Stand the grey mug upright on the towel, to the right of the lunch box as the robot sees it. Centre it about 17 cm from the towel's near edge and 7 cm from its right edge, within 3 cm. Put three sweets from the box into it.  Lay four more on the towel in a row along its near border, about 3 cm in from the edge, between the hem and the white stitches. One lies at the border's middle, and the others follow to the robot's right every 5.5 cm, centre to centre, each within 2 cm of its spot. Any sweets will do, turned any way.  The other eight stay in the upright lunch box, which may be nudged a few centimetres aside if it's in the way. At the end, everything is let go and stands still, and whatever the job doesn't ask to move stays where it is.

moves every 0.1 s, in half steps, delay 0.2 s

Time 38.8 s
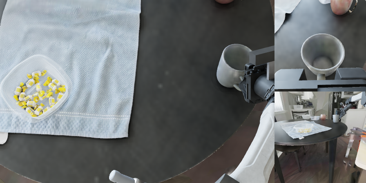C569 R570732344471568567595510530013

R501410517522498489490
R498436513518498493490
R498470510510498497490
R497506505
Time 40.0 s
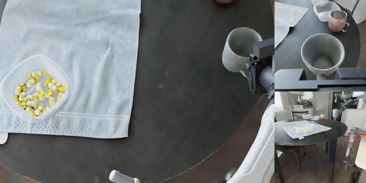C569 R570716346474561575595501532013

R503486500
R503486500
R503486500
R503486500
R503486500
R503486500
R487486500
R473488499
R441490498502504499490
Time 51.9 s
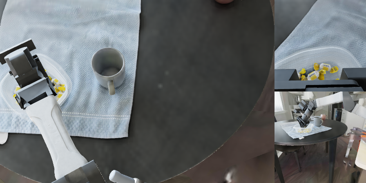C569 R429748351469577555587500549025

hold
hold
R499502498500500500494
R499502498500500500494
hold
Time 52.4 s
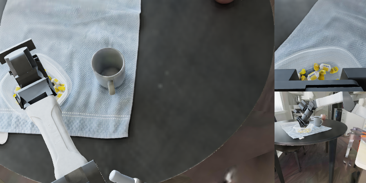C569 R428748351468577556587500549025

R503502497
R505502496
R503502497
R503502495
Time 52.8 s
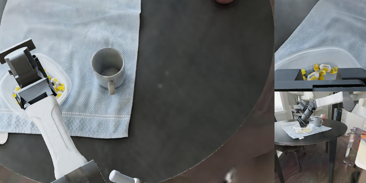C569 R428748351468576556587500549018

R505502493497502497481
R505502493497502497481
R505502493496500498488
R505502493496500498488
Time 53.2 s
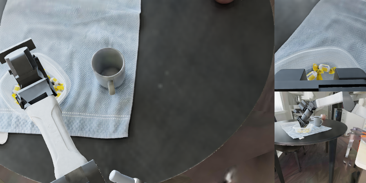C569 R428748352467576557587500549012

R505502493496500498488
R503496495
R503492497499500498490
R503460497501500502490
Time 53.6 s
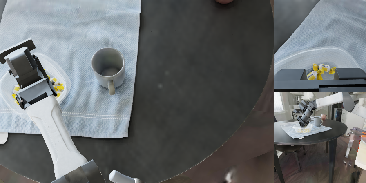C569 R428748352468576557587500549012

R502426499505500503490
R502374499511500507490
R499322498520500512490
R525282508526508515490
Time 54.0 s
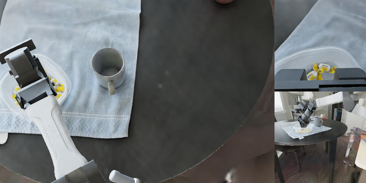C569 R429748350469578555587500549012

R548254517531516518490
R595288516522528513490
R641344517510540505490
R661404513499546498490
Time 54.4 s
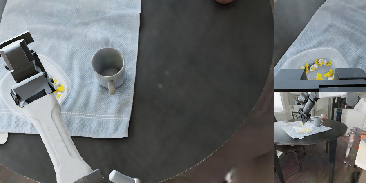C569 R433728347469576556588501547012

R657442505493546495490
R616452501495534497490
R580444498502524499490
R534432503510514502490
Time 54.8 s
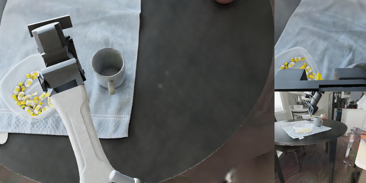C569 R454718349481579559596502529012

R506426510517506504490
R496422517522504505490
R495428522524502506490
R494434521522502505490
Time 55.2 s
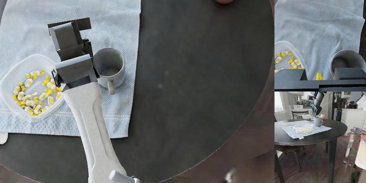C569 R465719345490584553598500519012

R494434521522502505490
R494436521521502506490
R493444519520500504490
R493460516515500505490
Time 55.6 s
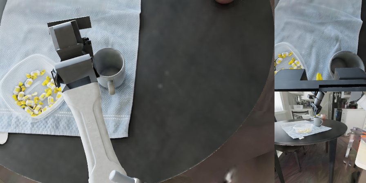C569 R465717346490583555598500518012

R495482512508500503490
R497502505
R500516500
R500518497
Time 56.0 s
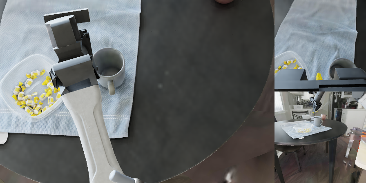C569 R465708348488577562598501518012

R500518497
R500518497
R500518497
R500518497
R500518497
R500518497
R500516497
R500516497
R500514497
R500514497
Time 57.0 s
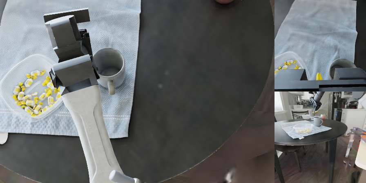C569 R464709348488577562598501518012

R500508500
hold
hold
hold
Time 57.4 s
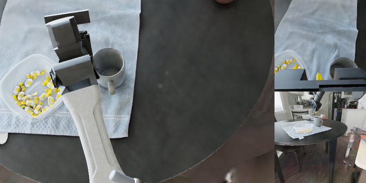C569 R465710348488578561598501518012

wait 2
R513498510
R527496519503500500490
R552494537508498501490
R580490550511498501490
R587510559511498501490
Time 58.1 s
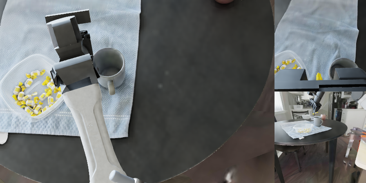C569 R465712349488579561598501518012

R580536560509498498490
R542556543503494497490
R511568528497492497490
R486566514493490498490
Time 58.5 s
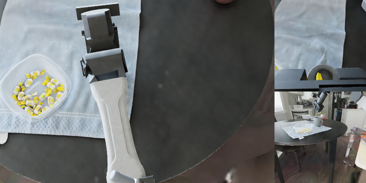C569 R479714356490577563599502514012

R483558511493490498490
R488544510499492498490
R492526512504494499490
R493502511508494501490
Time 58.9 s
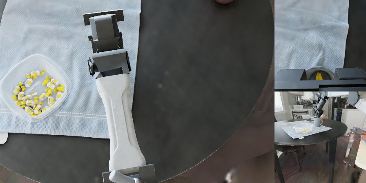C569 R481729358490581557599501515012

R493484511510494499490
R495480507507496499490
R495482504506496500490
R497482503506496500490
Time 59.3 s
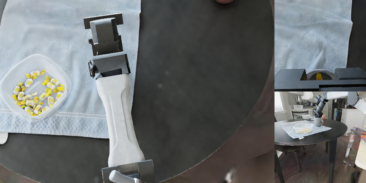C569 R481733359490581557599501516012

R497482503
R498482501504496499514
R498482501503496500510
R498482501503498500510
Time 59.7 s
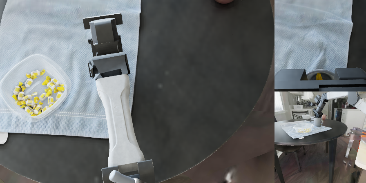C569 R481733359490581558599501517012

R503486500
R503486500
R503486500
R503486500
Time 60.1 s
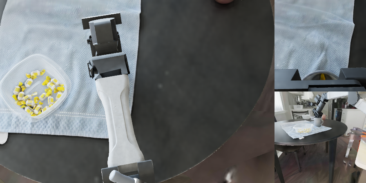C569 R480733360488581558598501518023

R503486500
R503486500
R501488502
R501490502
R500492503
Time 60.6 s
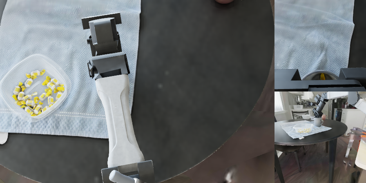C569 R480732359488581558598501518023

R500494500
hold
hold
hold
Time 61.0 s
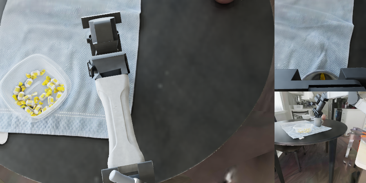C569 R480731359488580558598501518023

R500506500
R500498506503500500500
R498486510506500500500
R498456504507500502500
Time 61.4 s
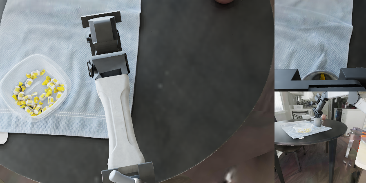C569 R480730360488580559598501519023

R500428497510500502500
R487394482511502504519
R472376464511504504519
R425406449505510506510
R382448435498516507500
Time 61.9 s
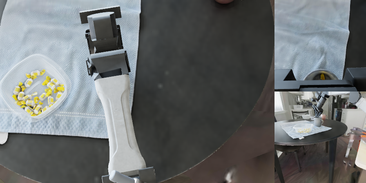C569 R480723359488578562598501519032

R352494429497520508500
R349530424495524510500
R360542428498530510500
R372526446509534511500
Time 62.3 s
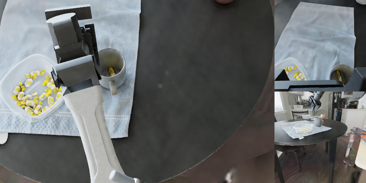C569 R461707349487574566599503516042

R374518460517538514500
R379518463520538514500
R395534469520536514500
R411552476519532513500
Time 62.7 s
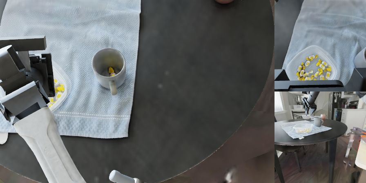C569 R437713336491574567600506507042

R443560488513528510500
R462552498511526509500
R483534514509522508500
R494534518507516505500
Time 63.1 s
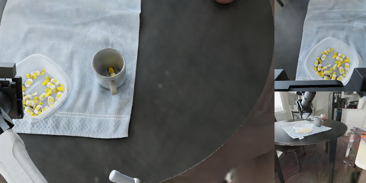C569 R421718328494569572600509500042

R500540513502510499500
R502544509499508498500
R502544506497506497500
R501544504497506497500
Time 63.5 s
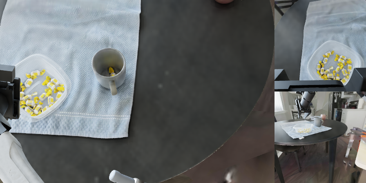C569 R419717329496565576599514493042

R501542504496504495500
R500536503
R500528500
R500512500
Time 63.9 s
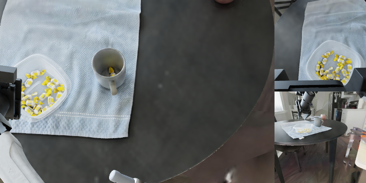C569 R420720330498565576599514491042

hold
R500494500
R500494500
R500494500
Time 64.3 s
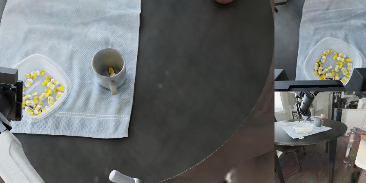C569 R420723330499566575599512490042

R500494500
R500494500
R500494500
R500494500
R499494498
R499496498
R500496500
R500496500
R500496500
R500496500
R500496500
R503500513501500502487
R504506526501500502487
R507516552
R514534575502498499500
R524568596
R526592604496496495500
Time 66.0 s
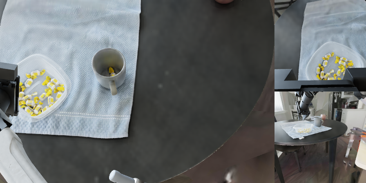C569 R419720333499564577598514490030

R512612582496494495500
R499622551493492495500
R490608522492490497500
R472582513498490501500
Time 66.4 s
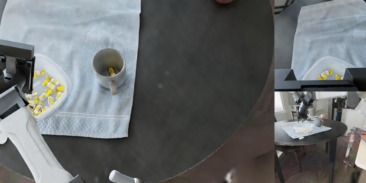C569 R425732351502563578598514487030

R472556511501490504500
R475540511505492506500
R480536507504494505500
R486540499498494501500
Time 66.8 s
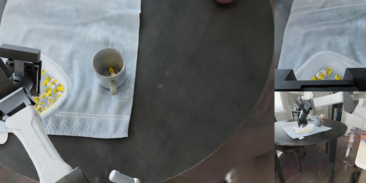C569 R425743353502565576599511488030

R487528498498494501500
R486524499498494501500
R486526496497494500500
R488528495497494500500
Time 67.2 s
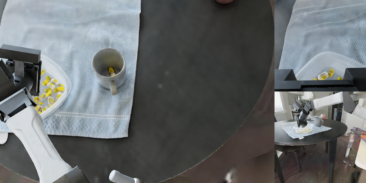C569 R424744355501563577598513488030

R489526496
R492520497
R496516495
R500512497
